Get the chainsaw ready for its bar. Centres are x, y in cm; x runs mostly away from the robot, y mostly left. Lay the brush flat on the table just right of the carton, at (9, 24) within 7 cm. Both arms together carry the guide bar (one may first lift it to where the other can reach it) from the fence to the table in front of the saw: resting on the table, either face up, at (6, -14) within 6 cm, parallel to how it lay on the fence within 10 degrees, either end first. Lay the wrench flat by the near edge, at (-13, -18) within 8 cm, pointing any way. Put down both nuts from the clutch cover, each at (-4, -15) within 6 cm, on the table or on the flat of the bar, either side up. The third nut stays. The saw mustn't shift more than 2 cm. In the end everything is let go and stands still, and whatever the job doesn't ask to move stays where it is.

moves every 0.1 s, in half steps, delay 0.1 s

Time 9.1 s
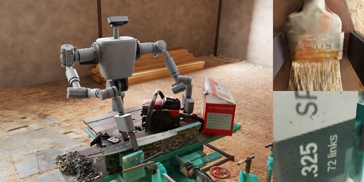C520 R495696561529592473543463418088e419650647 L591725703498600506487494599066e600682777

R500500500500500500460
R500500500500500500460
R500500500502500501460
R500500500500502500460
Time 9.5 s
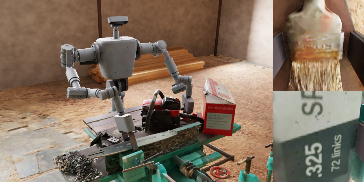C520 R494697562529592474544463418072e420650647 L591725703498600506487494599066e600682777

R502500501500502500460
hold
hold
hold
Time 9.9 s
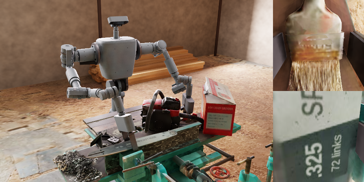C520 R494697562528592474543464418072e420650647 L591725703498600506487494599066e600682777

hold
R500494500 L498476499500500500522
R499490502 L499454497500500500522
R499486502 L495416487494496499507
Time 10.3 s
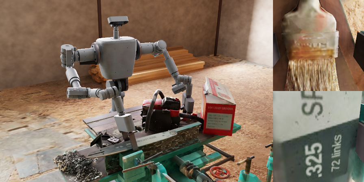C520 R494697562528592474543464418072e420650647 L591723704499600507487493599084e601681776

R498484504 L492382479487492499500
R499474506498500499490 L485372462481488498500
R498464508 L480366453478486496500
R500450520495500497490 L471368443478486496500
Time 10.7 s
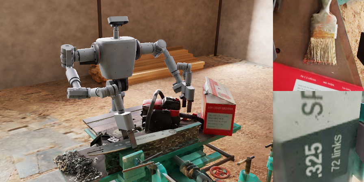C520 R493694564527593474544464417072e420651648 L589699699500600497479503598088e600675766

R500442529493498497490e509522518 L466372436476486495500e462454416
R501440540490498493490e512536527 L459380428476486495500e455452415
R506444554489500490490 L451386420477486498500
R507452556486500491490 L439404408479490497500
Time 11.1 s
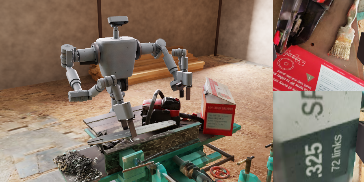C520 R493682571531590469543458420072e421656651 L582673685504598481469520593088e593665749

R503456556485500493490 L429418401479490497500
R501466549487500494490 L419442399482492496500
R502476538490500493490 L416460397485494495500
R502484529494500495490 L410472394485494495500
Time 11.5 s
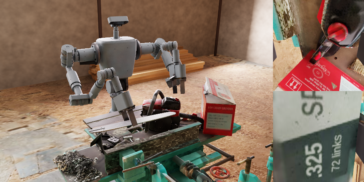C520 R494673582535585461541448425072e420665657 L566658663509594467463533587088e583653735

R501492518e510514520 L409482396487496494500
R500496509e515506516 L406486394487496494500e450444459
R503498503 L407488395487496494500e453440463
L408490398485498495500
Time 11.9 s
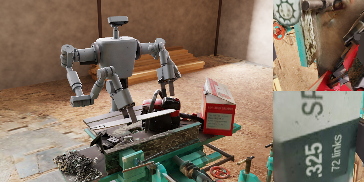C520 R494672585537584459540446426072e421667660 L544654637514589457461545581088e568642725

L405492396485498493500
L416502401487498494500
L422510402487498494500e447430476
Re510504511 L452520432493498497500e479440484
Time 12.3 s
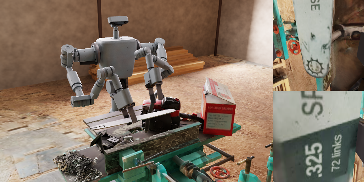C520 R494672585537584459540446426072e422667660 L524655615517584448462554575088e556631719

Re512504512 L485520456
L497514479
L502502496
hold
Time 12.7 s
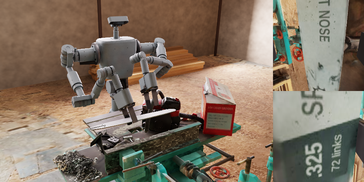C520 R495672585537584459540446426072e423667661 L523658609519583447462555574088e554624718

hold
hold
hold
hold
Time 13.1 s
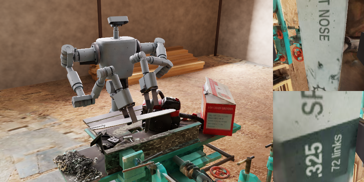C520 R494672585537584459540446426072e423667661 L523658609519583447462556574088e554624718

L502512496498498499500
L504524495498496499500
L509544485
L513558473499498502500
L514554475
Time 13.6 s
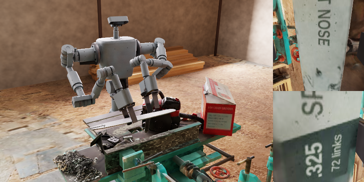C520 R494672585537584459540446426072e423667661 L524664607520582446460557572088e554626718

L510542478
L508526484
L507516490
L503508495
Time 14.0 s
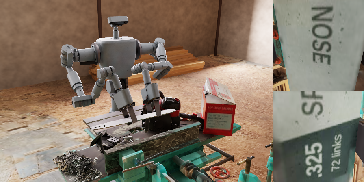C520 R494672585537584459540446426072e423667662 L526672603520582447460556572088e554626718

hold
hold
hold
hold
L500500500500500500460
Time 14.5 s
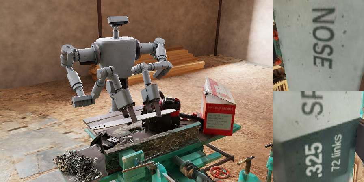C520 R494672585537584459540446426072e423668662 L526673602520582447460556572088e553626718

L500500500500500500460
L500500500500500500460
L502500501500500500460
L500500500500500500460
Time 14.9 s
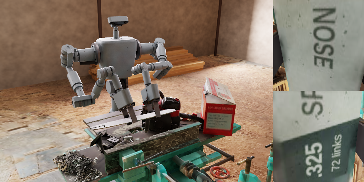C520 R494672585537584459540446426072e423668662 L526673602520582447460556572068e553626718

L500500500500498500460
hold
hold
hold
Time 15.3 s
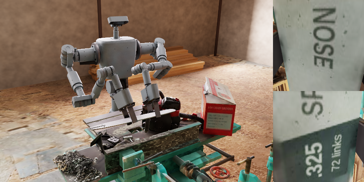C520 R494672585537584459540446426072e423668662 L526673602520582447460556572068e553625718

hold
R492496516503498499490 L491494520504498500490
R484494534505498498490 L484488539507498499490
R477492555510496498490 L472480560510496498490
R470490574514492498490 L465476581515494496490
R467490580515492496490 L458472586516494499490
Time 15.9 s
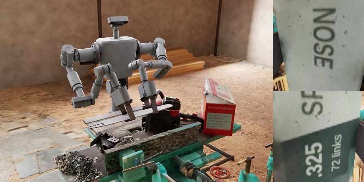C520 R490670595539586466541451423072e422670663 L522670613523585453459552575068e553624717

R468490584517494497490 L458472591516494499490
R469492591517494497490 L460474596517494497490
R470494588515494496490 L463476593515496496490
R473500591515496496490 L467480595515496496490
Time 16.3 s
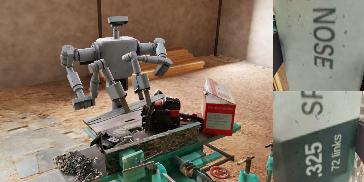C520 R483668614542588479545460420072e422673667 L514665633526590466456543579068e553620717

R474502598517496497490 L469486600517496497490
R479510598514496498490 L472494597514498498490
R481514602513496500490 L474502603513498500490
R481522603513496500490 L477510602513498501490
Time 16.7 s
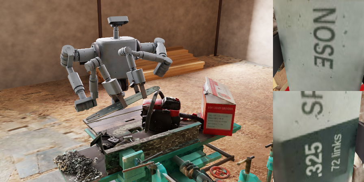C520 R478668636544589491547468417072e424678673 L508662655529593478453534582068e553620717

R482524604513498501490e494532541 L477514602513500501490
R483530602514498504490e489532539 L479524598514498504490e491564509
R481532599513498506490 L479530598513500506490e489574515
R481538599512498508490 L479538598512500508490
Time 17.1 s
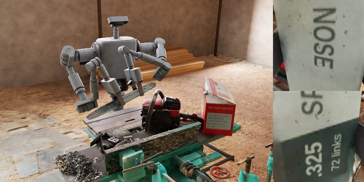C520 R474674660542591501549478416072e423685684 L503667680528595488451524583068e552632719

R481542599511500510490 L480544596513500510490
R485550594510498511490e478536547 L484554592511500514490
R488558592511498514490e469536543 L489562590510500516490e504598539
R495566577508498517490 L497576578508498517490e508614554
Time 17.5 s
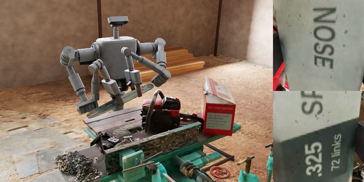C520 R471683678536593508550488415072e422691694 L501675697521598495449515585068e552647724

R505570566504496520490 L503586570507496519490
R512576554504498520490 L511594556505500518490
R518580546502498519490e467524524 L520600547502500519490
R524582538501502518490e466522517 L528602535501502518490
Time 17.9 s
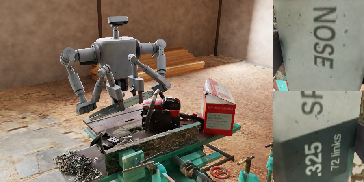C520 R473700692522597511553498415071e416697704 L503696711506600499446504584067e558673740

R527584528497506516490 L537602524500506515490
R527580522497508512490 L538596513499508511490
R527578517498508510490 L540590505497508507490e536558589
R519558511498506508490e483508503 L527566504497504505490e503552574
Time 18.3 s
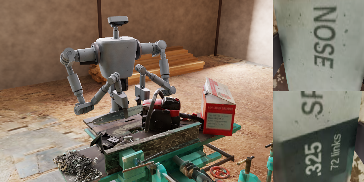C520 R479717696513599508548500412071e410700708 L511716713497600497451501587068e568687757

R509540509e484506492 L512546508
R504526502 L505530503
R502520501 L503520499e470526530
R499512502 L500510500e467524524
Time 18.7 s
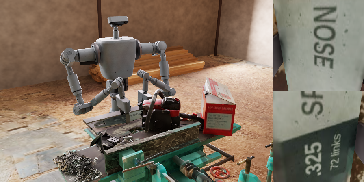C520 R480723696511599507548501412071e408702709 L513723714496600497452501588068e569692765

R499504502 L495504502
hold
hold
hold
R500500500499502502518 L498500499499500502521
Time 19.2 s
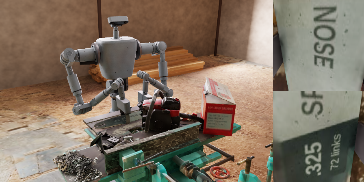C520 R480724697511599508548502412071e407702709 L512724714495600497452500588067e565695768

R500500500499502502518 L498500499499500502521
R502500501500500500512 L499500502500502500515
hold
hold
